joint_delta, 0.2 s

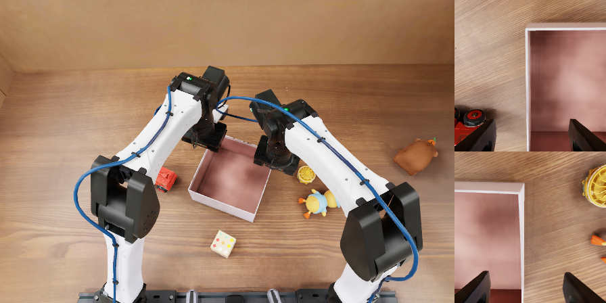R joints 25 107 88 -70 2 46, 326 -103 130, 4 -3 -100, -36 -93 1, 52. L joints -25 125 113 -78 -1 -3, 387 73 129, 2 0 -100, -36 -93 0, 53. Camera 29 6 850, 43 1 -91, -1 -100 -2

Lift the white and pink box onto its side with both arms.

R505512521492498509499 L505510526497504509499
